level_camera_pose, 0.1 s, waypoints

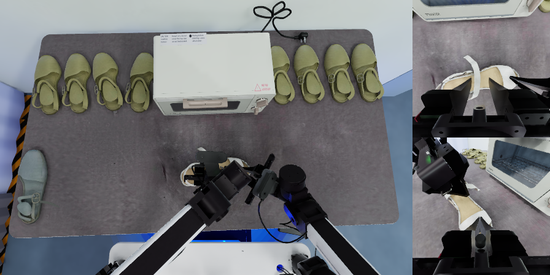R 120 695 23, -71 56 42, 51 -1 86, 0. L 29 668 21, 2 93 37, 100 -1 -3, 41. Camera 761, 1 98 18, 100 -1 0
R530674256429556542551499586000 L507667255502593537600499497041

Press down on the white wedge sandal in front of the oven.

R532668254430559541551501586000 L506662253499593536600502498054
